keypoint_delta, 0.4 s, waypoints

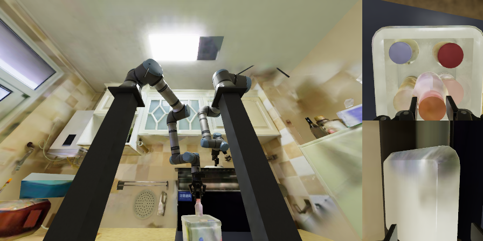R 334 -219 1113, 0 65 76, 0 76 -65, 87. L 123 60 935, 0 100 0, -98 0 -20, 38. Camera 305, 0 -55 83, 100 0 0

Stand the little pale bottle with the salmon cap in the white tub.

R500500500500497503500503497 L501597501537500508463500493
